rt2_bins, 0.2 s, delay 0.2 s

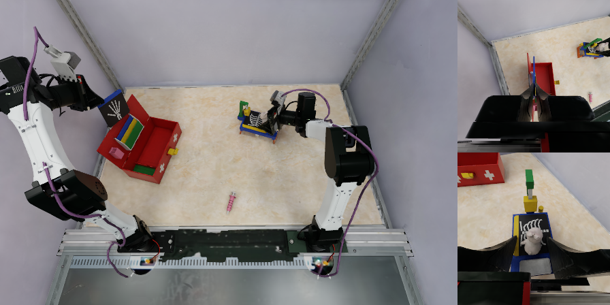R 473 -142 94, 42 86 -29, 90 -44 0, 70. L 391 415 325, 77 -34 -53, -32 -94 13, 4. Camera -107 -19 862, 48 3 -88, 0 -100 -3

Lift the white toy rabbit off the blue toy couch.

0 128 128 128 128 128 128 255 126 135 128 128 128 133 255
